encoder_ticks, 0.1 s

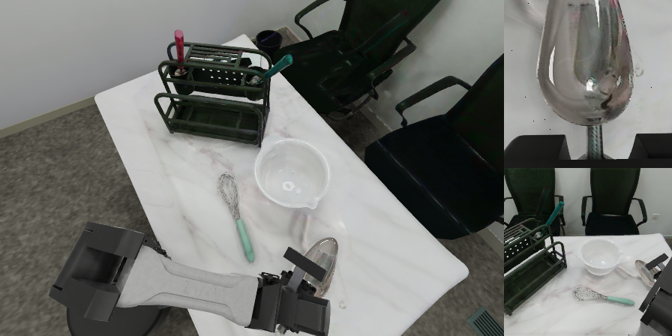R joints -63 95 59 -30 -6 -68, 147 -333 59, 29 -31 -90, 7 -94 34, 16. Camera 136 -215 724, 34 29 -90, 65 -76 0
1333,3131,2720,1709,1975,1271,16

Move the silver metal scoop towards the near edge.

1330,3133,2683,1736,1992,1284,0
